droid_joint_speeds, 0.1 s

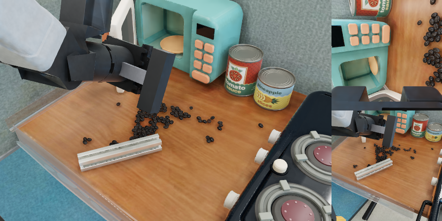R joints 19 96 36 29 12 97, 413 154 74, 86 9 -50, -50 -4 -87, 13. Camera 51 -240 393, 58 49 -65, 64 -77 -1

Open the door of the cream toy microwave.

[0.17, -0.05, -0.03, -0.04, 0.15, 0.09, 0.83]
